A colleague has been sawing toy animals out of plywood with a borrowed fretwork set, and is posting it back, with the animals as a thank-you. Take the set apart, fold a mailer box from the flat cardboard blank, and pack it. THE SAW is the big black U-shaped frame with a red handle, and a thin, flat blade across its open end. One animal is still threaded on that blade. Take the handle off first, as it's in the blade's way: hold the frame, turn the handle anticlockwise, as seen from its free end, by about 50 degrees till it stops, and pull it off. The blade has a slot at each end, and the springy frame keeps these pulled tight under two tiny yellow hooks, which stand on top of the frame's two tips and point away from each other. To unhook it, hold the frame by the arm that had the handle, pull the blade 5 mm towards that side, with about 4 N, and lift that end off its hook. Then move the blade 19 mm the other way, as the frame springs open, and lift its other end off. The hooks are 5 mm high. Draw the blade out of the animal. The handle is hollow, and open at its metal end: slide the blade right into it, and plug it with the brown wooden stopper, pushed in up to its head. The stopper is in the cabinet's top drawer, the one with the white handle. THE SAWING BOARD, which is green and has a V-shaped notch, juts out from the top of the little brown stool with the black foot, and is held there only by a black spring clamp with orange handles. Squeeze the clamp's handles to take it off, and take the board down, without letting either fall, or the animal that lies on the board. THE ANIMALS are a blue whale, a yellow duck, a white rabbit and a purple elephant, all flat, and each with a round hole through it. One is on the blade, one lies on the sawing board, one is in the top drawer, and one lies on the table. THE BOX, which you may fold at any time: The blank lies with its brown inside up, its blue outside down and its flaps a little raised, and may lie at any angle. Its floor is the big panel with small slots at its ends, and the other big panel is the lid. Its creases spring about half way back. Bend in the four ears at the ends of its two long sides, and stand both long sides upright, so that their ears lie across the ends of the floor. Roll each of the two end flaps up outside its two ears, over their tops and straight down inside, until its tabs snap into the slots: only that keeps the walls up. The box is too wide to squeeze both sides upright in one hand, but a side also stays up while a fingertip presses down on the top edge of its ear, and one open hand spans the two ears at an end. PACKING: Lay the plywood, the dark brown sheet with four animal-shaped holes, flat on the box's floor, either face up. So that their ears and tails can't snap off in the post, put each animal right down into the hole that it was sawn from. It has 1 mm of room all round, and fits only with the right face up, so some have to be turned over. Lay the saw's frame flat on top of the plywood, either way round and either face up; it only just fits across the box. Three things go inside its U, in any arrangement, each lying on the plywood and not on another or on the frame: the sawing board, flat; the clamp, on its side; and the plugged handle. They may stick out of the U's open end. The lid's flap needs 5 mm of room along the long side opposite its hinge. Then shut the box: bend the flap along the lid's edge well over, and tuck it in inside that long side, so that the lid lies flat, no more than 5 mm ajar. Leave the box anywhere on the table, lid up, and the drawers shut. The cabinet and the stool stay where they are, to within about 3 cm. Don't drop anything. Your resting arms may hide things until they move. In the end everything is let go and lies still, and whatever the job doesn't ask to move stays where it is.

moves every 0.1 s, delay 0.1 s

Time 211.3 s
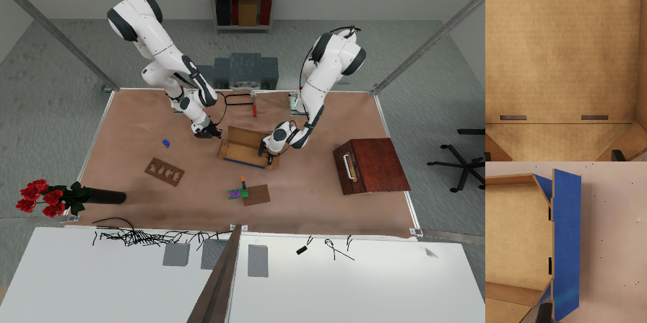C572 R456738370537593491410538522001e384599443 L546759337498600500523501597088e602617408

L498506510505502503500
L498506510505502503500
R491504495500500499500 L498506510505502503500
R482510489500500498500 L498506510505502503500
R473515484499500497500 L498506510505502503500
R468519480499500497500 L498506510505502503500
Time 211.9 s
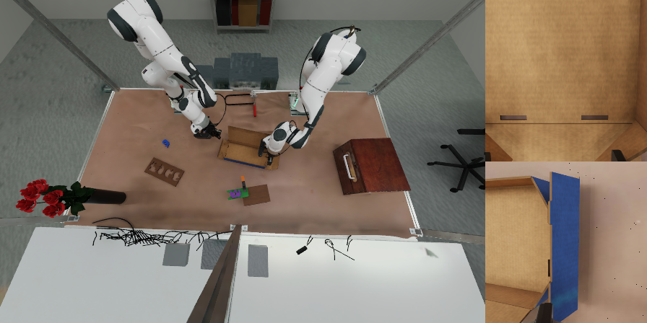C572 R454739369538592491411540522001e384600443 L546759337498600500523501597088e602617408

R469520480499500497500 L498506510505502503500
R474520481500500497500 L498506510505502503500
R484520486501500497500 L498506510505502503500
R493521489501500497500 L498506510505502503500
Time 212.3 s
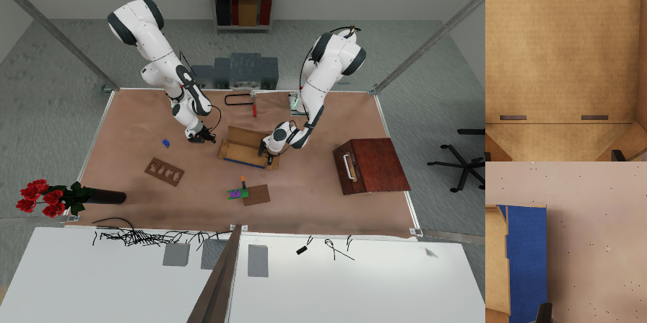C572 R443746363541590489412543522001e385601438 L546759337498600500523501597088e602617408

R500522493 L498506510505502503500
R504524496500499498500 L498506510505502503500
R506524497 L498506510505502503500
R506525498500499498500 L498506510505502503500
